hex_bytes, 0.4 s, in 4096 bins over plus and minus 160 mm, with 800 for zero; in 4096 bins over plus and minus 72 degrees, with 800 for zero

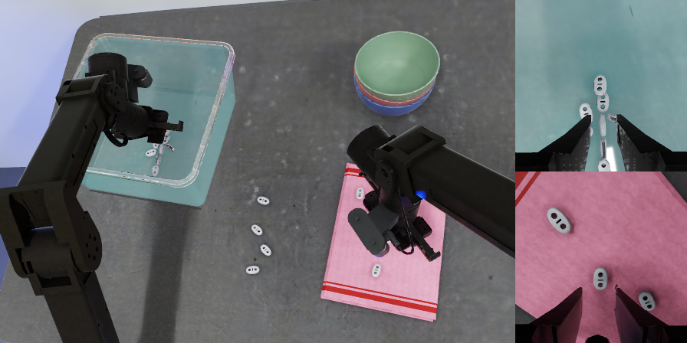R 105 803 309, 1 100 -1, -47 1 88, 25. L -321 786 532, 9 94 34, 97 -1 -23, 19. Camera 844, -13 87 48, 99 15 0

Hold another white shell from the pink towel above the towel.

80B8038E6800800800BE07F2B1C34A6EA87A7FFC8F
